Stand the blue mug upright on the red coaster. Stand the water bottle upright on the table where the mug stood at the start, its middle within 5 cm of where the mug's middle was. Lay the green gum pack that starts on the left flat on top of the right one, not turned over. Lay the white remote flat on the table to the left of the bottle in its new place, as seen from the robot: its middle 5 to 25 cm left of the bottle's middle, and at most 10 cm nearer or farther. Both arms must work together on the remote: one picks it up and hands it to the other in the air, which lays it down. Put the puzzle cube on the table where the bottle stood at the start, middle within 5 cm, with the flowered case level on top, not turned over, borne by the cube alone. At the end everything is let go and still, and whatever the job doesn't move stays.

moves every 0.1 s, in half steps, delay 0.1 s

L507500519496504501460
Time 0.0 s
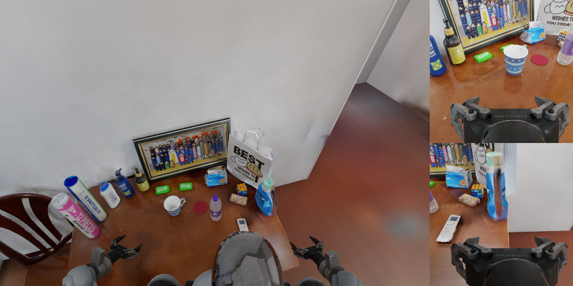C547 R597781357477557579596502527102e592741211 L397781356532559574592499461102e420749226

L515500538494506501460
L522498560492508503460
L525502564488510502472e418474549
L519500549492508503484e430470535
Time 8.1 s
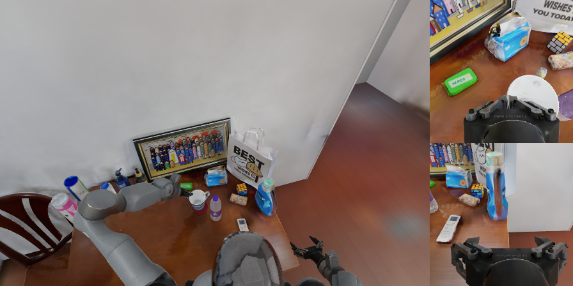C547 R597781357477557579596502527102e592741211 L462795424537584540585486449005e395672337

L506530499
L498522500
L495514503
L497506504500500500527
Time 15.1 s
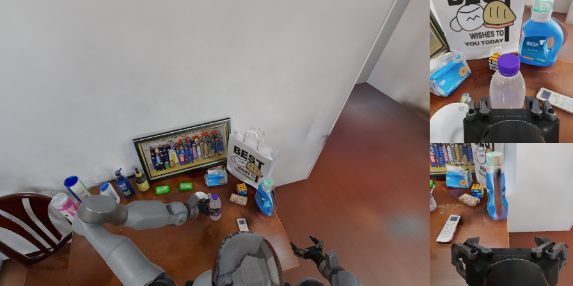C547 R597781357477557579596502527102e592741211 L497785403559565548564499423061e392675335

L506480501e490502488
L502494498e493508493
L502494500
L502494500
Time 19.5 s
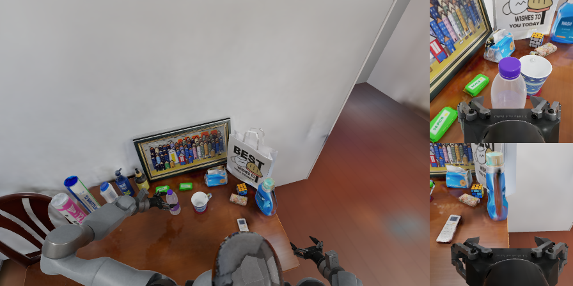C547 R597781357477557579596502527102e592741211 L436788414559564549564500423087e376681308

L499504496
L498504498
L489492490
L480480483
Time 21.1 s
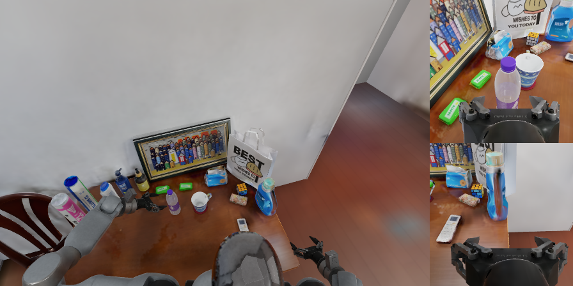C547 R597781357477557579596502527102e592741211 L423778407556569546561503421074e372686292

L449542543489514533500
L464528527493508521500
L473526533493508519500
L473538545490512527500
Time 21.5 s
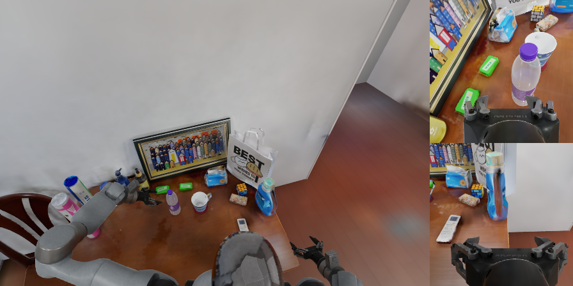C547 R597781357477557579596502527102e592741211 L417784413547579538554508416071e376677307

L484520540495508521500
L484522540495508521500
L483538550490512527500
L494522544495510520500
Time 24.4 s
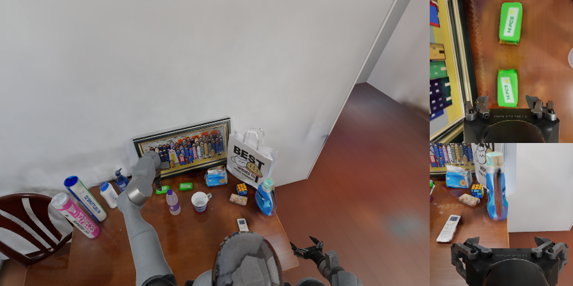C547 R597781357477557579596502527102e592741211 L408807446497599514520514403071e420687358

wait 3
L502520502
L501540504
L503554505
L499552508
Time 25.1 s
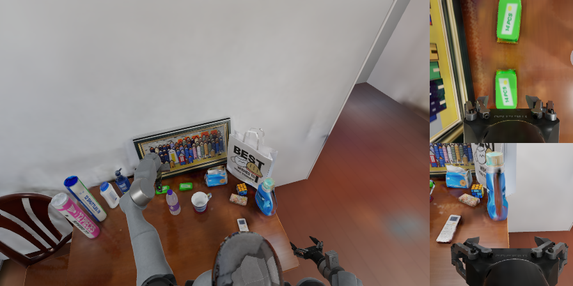C547 R597781357477557579596502527102e592741211 L408812446497599513519513403071e422691359

L499532508
L497520508
L501518510
L501516504500500498466
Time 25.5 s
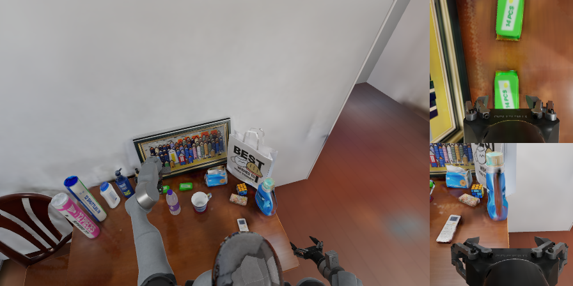C547 R597781357477557579596502527102e592741211 L408820447497599514519514403071e424699360

L502504502500500498466
L499496506502498500475
L501498504502498500490
L502496502502498500490
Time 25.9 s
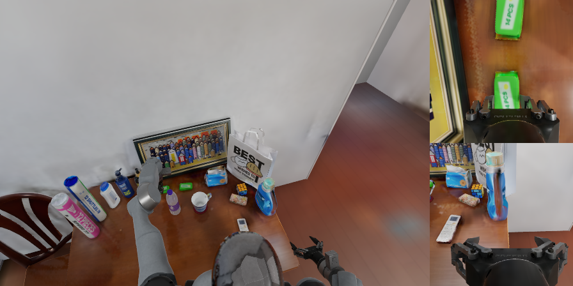C547 R597781357477557579596502527102e592741211 L408821447497599514519514403048e425701360

L500498502500500498490
L498490502
L498482502
L502460500
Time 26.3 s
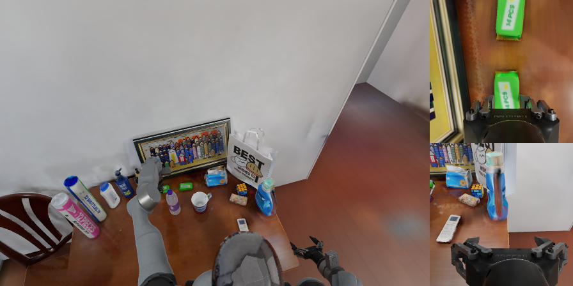C547 R597781357477557579596502527102e592741211 L408820447498599514519514403048e425700360

L498448500
L500466500
L503492496
L501504492
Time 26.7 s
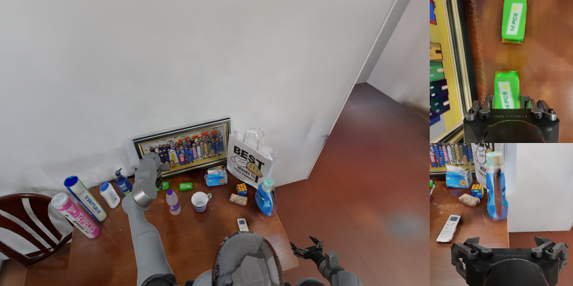C547 R597781357477557579596502527102e592741211 L408812448498599514519514403048e423693360

L499502496
hold
hold
hold
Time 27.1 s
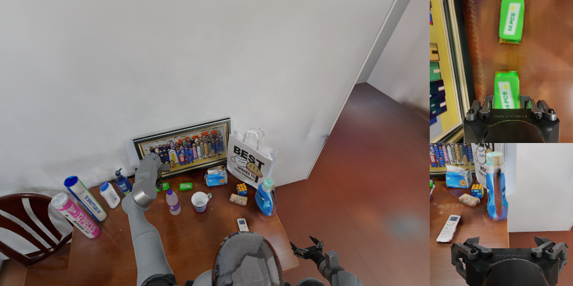C547 R597781357477557579596502527102e592741211 L408813447498599514519514403048e423693360

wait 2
L518488503
L536478505500502500490
L561478511500506500490
L573488510500506500490
L570494508
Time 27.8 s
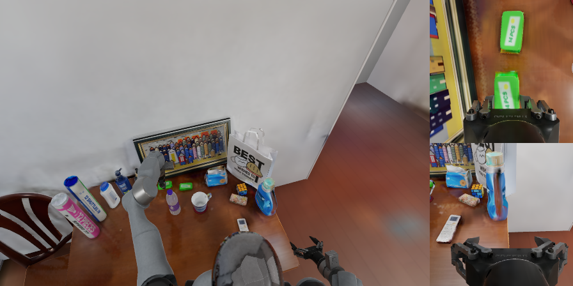C547 R597781357477557579596502527102e592741211 L417809449497599514518514403048e425689361

L570494508500504500490
L575494511500506500490
L585496512500508498490
L553498508
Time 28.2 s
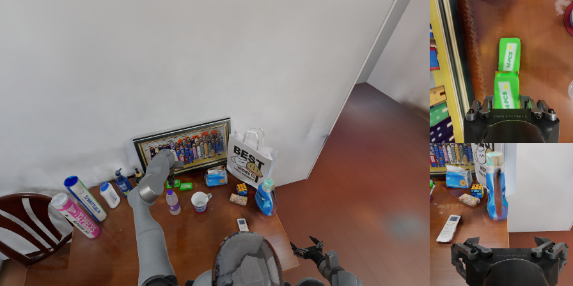C547 R597781357477557579596502527102e592741211 L431808451498599514514514402048e430687362

L549502507
L561506511500504500490
L565508509500506498490
L544522504
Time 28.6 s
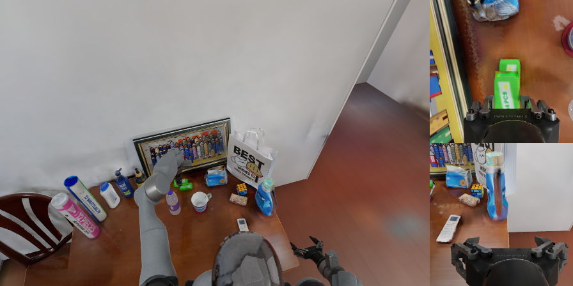C547 R597781357477557579596502527102e592741211 L440808452498599514512514402048e435688364

L529532506500502500490
L526536502
L512528502
L501518504
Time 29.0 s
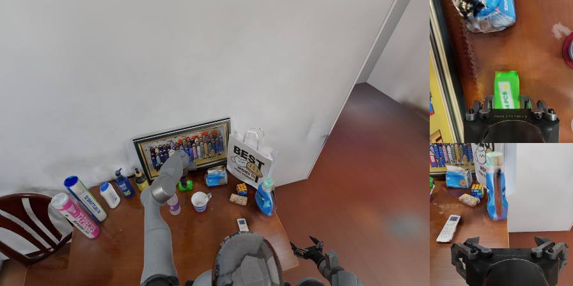C547 R597781357477557579596502527102e592741211 L445814453498599514510514402048e439693365

L506512503
L508504501500500498515
L506502501500500498515
L506502501500500498512
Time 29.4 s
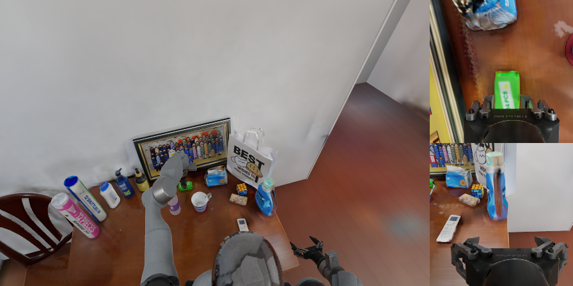C547 R597781357477557579596502527102e592741211 L445815453498599514511514402054e440695365

L506502501
L504502501
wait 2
L502484498
L503468496
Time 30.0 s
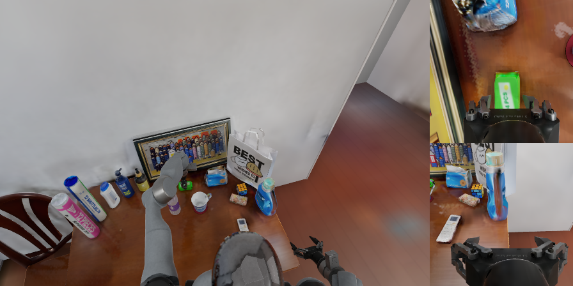C547 R597781357477557579596502527102e592741211 L446815453499599514511514402061e440694365

L500452498
L499448496
L497468495
L497490495
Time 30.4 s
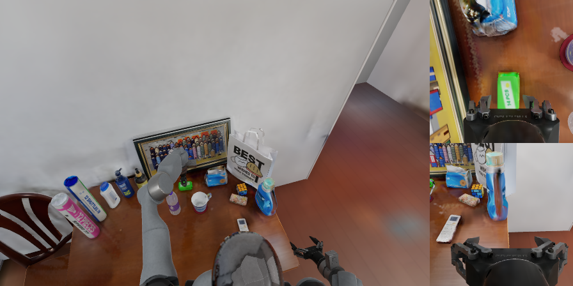C547 R597781357477557579596502527102e592741211 L446806453499599515511515402061e437687364

L497504493
L497502495
L496500497
L496500497
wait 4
R481506503496500499474 L507490481496506497507
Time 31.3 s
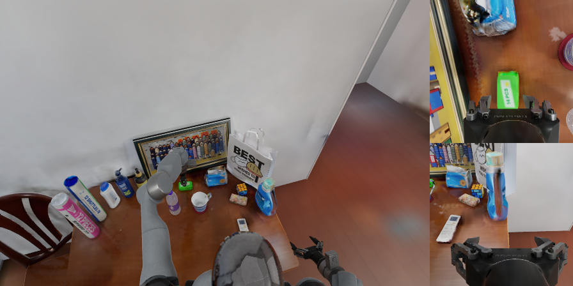C547 R597781357477557579596502527102e592742211 L446806453499599514511514402061e437685364

R460514508492500497474 L516478462495512493507
R439514514492500497480 L525468449495516491513
R431514514492500499495e532502515 L531468440493518489510
R442510512494500499500e559484512 L530478448493516489507
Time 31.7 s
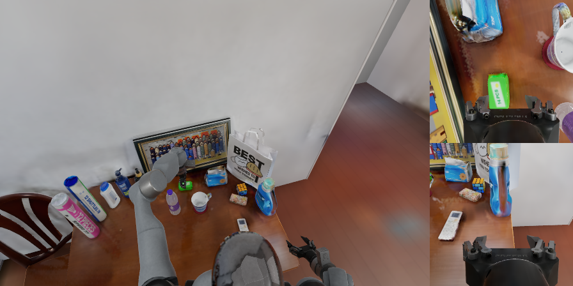C547 R590785359480562576597502525077e595742213 L449801445504599511503511401071e432678362

R438516507490496497500 L526478447493516491500
R432522507488498498500 L529472441493520489500
R424526505486496496500 L529466437493520489500
R424524507486496496500e637468613 L526472433493518489500
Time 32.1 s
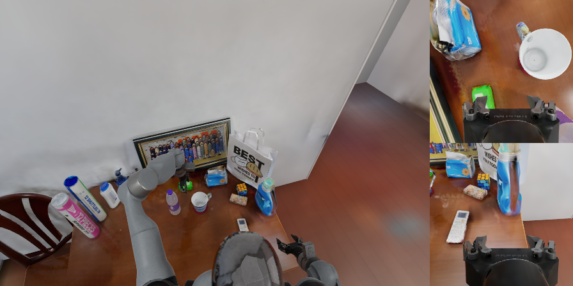C547 R579788362482567572597502522077e615736221 L453796434513599506492507401075e425670358

R424522509488494496500e611490627 L528474429493520489500e458476472
R428520510491496495500 L526474431492520489500e456480471
R428520512488498496500 L528476429492520487500
R425518514488498498500e533538636 L526478431494520487500
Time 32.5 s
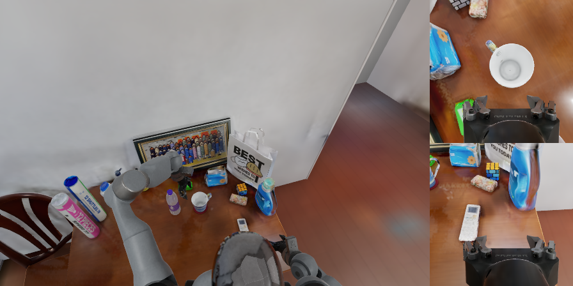C547 R565794363484574565598501522077e634736244 L458790421520598499479503402075e417665352

R433518519491498495500e516540632 L520480428494520487500
R435522517491498495500 L519482426493520489500
R431522518490498497500 L517484426493518489500
R435522517492498499500e470548599 L516486428493518489500
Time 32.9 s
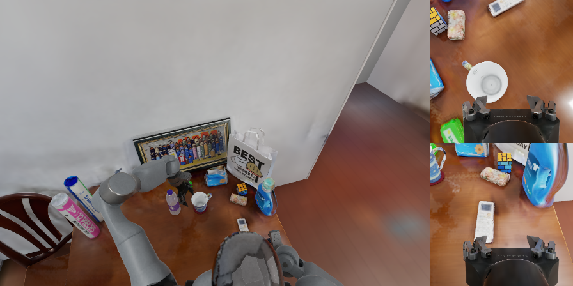C547 R550799366487581558598500522077e635746269 L462786405529595490464501407075e410661346

R462512515 L510492457495512493500
R470514510496500497500 L509492465497510493500
R471518508492502497500e477522551 L509492465497510493500
R464516509494500499500e484514558 L508492461497510493500
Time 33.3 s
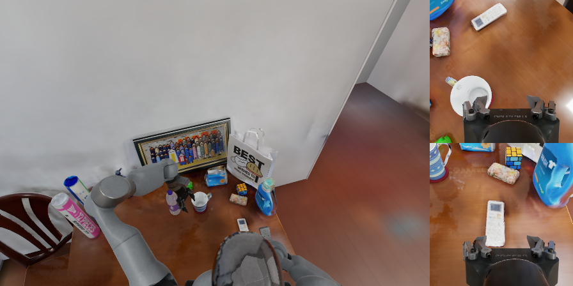C547 R544802368488583555598500522077e631752280 L463785397532594486458500409075e406660343

R478512513496500497500 L508494469497508495500e482506487
R481510505 L505496479499506496500e485508490
R487510504e505490535 L508496483499506496500
R493512503e514478540 L507496483
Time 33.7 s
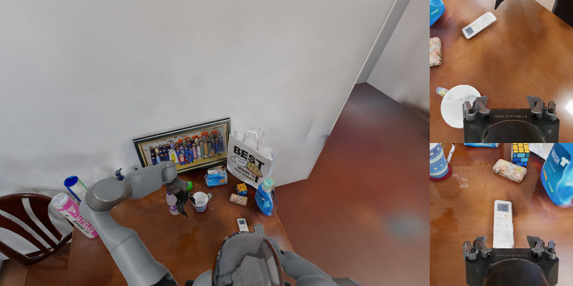C547 R539804369488584553598501521077e628754289 L464784391534592482452500412075e403661340

R499512506 L504496486498504498500
R497510504 L502498488
R495510503e509482534 L501498490500504498500
R495508505e512476542 L503498490
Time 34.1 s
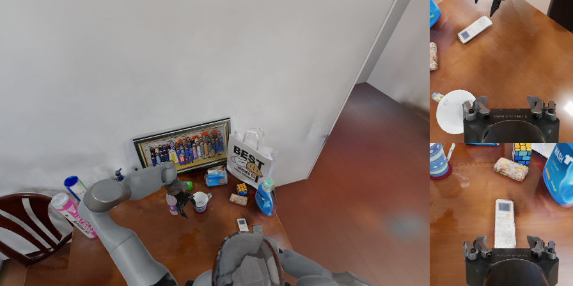C547 R538806370488584553598500521077e629752293 L464783389534592480451500413075e402661340

R501508506 L505496491498502498500
R500508502498500498500 L503498492
R500506500e505488521
Re507486519
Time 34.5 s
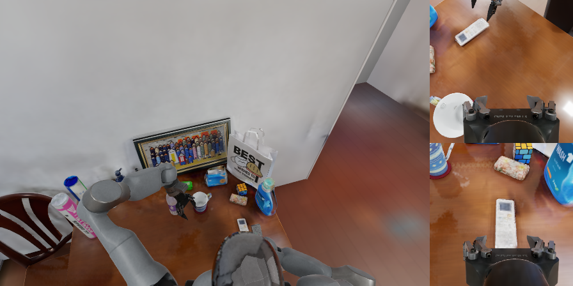C547 R538807370489584552598500521077e631749298 L464783387535591479450499414075e402661339

hold
hold
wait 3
R499518508
R498536514
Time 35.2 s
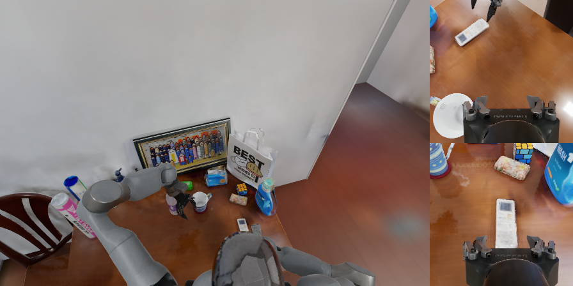C547 R538808371489584552598500521077e631748300 L465783387535591479450500414075e402661339

R499552518e499494518
R498556516e499494522
R502534514
R499524508
